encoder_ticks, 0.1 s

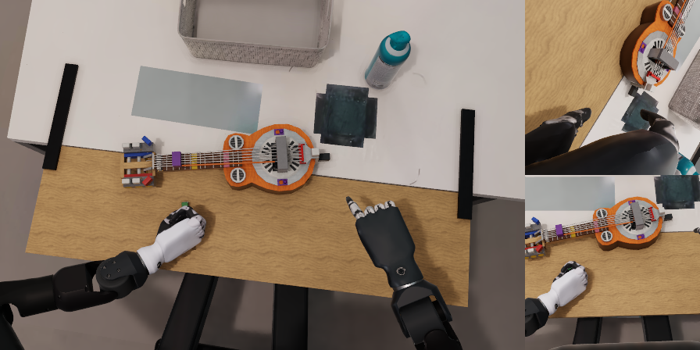R joints -19 -44 8 -30 -50 -4 33, 425 -197 159, 40 32 -86, 67 54 51, 57, tips -17 85 170, -16 161 178, -33 104 137, -39 104 115, -53 104 115. L joints -38 50 -77 -22 106 6 -16, 397 152 18, 61 25 -75, 18 -97 -17, 14, tips 42 112 146, 41 156 144, 50 116 106, 63 116 91, 86 113 82. Camera 297 -33 1038, 20 3 -98, 14 -99 0
1828,1542,2144,1702,1477,2003,2429,57,-17,85,170,-16,161,178,-33,104,137,-39,104,115,-53,104,115,1612,2620,1171,1803,3254,2120,1864,14,42,112,146,41,156,144,50,116,106,63,116,91,86,113,82

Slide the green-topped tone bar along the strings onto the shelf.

1828,1542,2144,1702,1477,2003,2429,60,-17,85,169,-16,161,178,-33,104,137,-39,104,115,-53,104,115,1613,2619,1171,1803,3254,2122,1864,30,42,112,146,41,157,144,50,116,106,63,116,91,86,113,82
